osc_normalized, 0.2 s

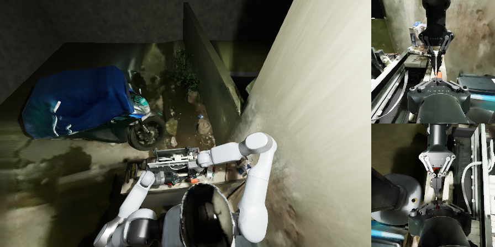R 328 6 87, -6 33 -94, 98 17 0, 4. L 325 25 82, 16 -88 -45, -98 -18 0, 2. Camera -46 65 1226, 62 -4 -79, -3 -100 3

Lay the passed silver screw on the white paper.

[0.001, 0.004, 0.003, 0.008, -0.001, -0.002, 0.62, 0.002, 0.000, 0.001, 0.000, 0.000, 0.000, 1.00]
